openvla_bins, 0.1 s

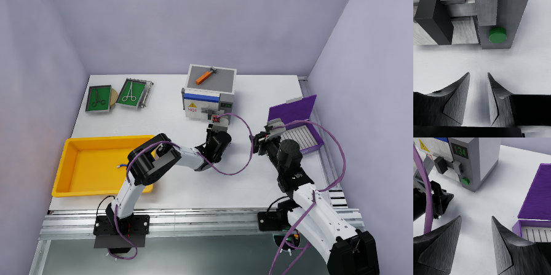R 191 -10 918, -37 -71 60, 93 -31 20, 44. L 42 -28 1067, 10 -68 73, 99 15 1, 27. Camera 956, 1 -49 -87

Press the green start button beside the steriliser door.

128 128 128 128 128 128 134 122 131 117 128 129 129 162
